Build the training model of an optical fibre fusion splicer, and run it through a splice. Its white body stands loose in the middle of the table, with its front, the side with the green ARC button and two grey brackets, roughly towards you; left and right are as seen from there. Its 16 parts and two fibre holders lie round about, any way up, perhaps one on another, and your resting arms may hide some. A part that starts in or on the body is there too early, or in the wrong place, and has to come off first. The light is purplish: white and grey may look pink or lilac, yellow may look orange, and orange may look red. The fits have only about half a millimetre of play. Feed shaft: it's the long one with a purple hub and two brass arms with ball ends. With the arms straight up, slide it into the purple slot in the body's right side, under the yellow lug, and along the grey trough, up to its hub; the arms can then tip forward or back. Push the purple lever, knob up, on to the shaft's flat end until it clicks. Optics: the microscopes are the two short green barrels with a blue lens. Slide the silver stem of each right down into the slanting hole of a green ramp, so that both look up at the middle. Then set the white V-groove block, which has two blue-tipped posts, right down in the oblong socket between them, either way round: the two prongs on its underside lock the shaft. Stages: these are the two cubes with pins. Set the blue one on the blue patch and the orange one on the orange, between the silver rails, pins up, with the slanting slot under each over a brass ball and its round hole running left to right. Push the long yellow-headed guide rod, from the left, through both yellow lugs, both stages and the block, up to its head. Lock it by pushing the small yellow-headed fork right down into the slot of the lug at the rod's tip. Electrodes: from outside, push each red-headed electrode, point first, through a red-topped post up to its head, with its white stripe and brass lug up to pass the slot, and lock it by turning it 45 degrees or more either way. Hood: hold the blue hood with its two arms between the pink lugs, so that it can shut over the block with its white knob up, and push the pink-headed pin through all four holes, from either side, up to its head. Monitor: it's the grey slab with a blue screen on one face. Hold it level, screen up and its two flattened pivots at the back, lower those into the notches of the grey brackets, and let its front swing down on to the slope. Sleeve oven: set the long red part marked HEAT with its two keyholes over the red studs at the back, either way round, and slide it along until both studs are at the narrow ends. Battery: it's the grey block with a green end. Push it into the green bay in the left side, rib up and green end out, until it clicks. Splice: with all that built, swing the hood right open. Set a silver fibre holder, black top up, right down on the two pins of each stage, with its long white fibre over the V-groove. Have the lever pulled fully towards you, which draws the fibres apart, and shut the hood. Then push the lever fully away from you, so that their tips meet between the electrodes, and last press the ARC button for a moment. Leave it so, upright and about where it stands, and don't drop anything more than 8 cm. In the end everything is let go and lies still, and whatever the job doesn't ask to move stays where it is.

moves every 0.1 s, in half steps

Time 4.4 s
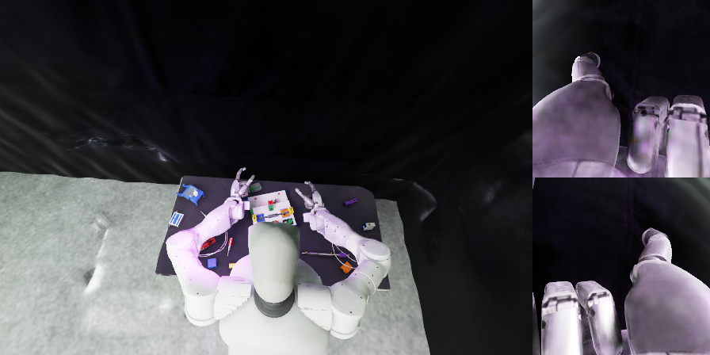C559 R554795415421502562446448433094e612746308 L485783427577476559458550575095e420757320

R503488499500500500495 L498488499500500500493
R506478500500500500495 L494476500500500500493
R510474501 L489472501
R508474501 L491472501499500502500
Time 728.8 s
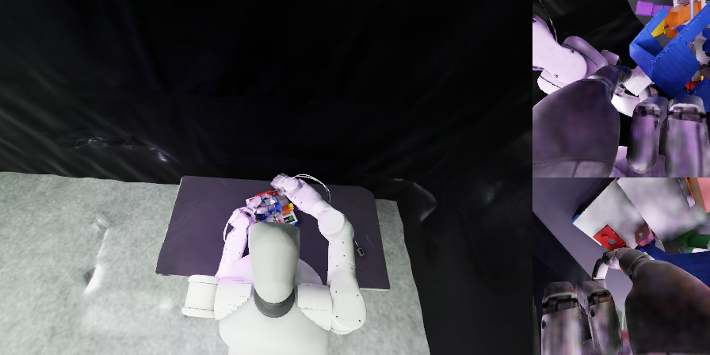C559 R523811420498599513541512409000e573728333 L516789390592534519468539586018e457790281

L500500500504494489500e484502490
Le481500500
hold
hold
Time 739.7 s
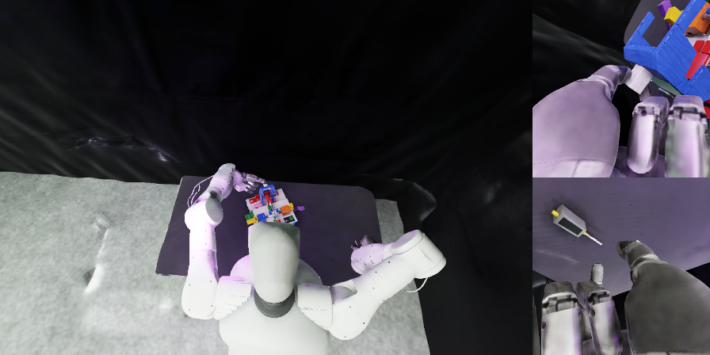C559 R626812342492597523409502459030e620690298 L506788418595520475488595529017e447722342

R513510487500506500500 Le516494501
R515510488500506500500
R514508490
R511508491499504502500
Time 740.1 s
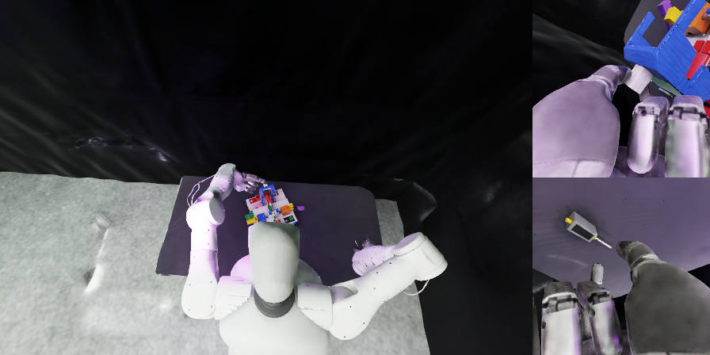C559 R629814340492597524408502462030e622692297 L506788418595520475488595529017e448721342

R511508493499506502500
R509506492
R506506494502504501500
R508506494
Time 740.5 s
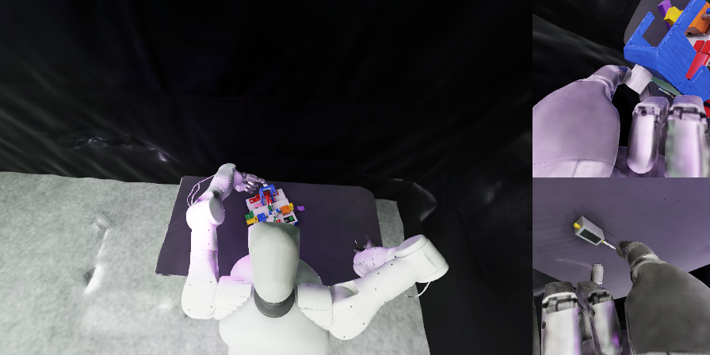C559 R630816339492597524406501465030e623693296 L506788418595520475488595529017e448721342

R508504494500502500500
R506504496499502502500 Le512498502
R506504496499504502500e508506488 Le515498501
R506504496
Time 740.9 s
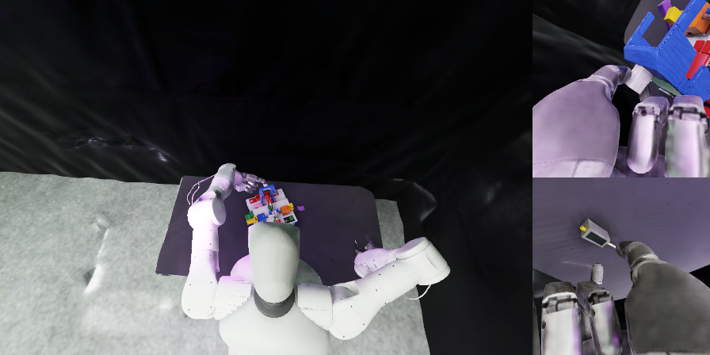C559 R632817337492597524406501467030e624694294 L506788418595520475488595529017e450721343

R505504498
R503504497
R503504497500502500500
R506502496
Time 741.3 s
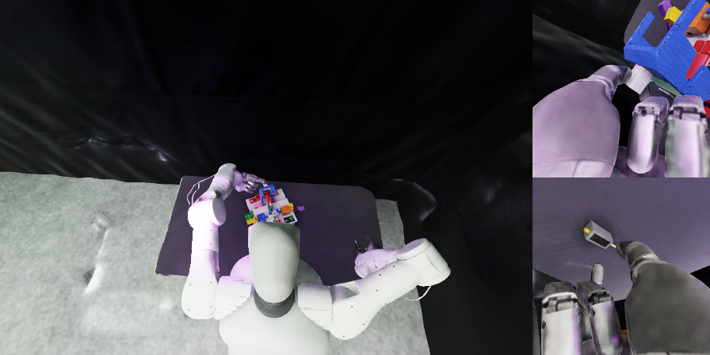C559 R633818337492597524405501468030e625695294 L506788418595520475488595529017e450720343

R506502496500504500500
R505504498
R506504496
R506502496502502501500
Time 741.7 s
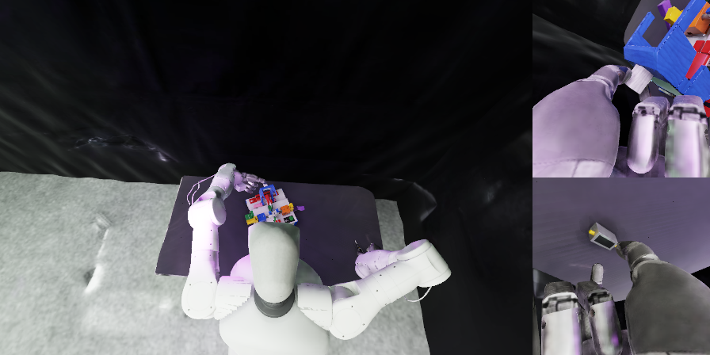C559 R634818336493597524405500470030e625696293 L506788418595520475488595529017e450720343

R504502499
hold
hold
hold
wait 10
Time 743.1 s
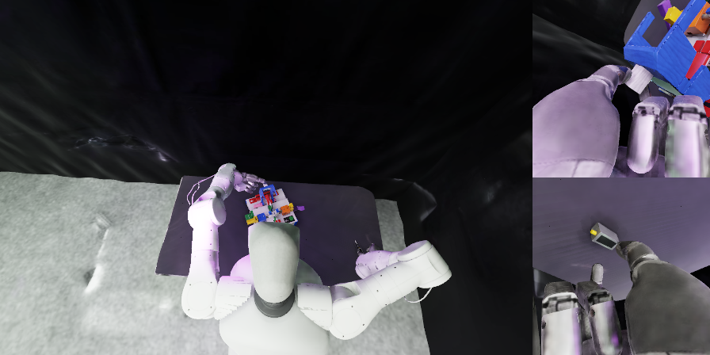C559 R635818336493597525405500470030e626696292 L506788418595520475488595529017e450721343

L499502497500502500517
L499502497500502500517
L503502499500500500507
hold
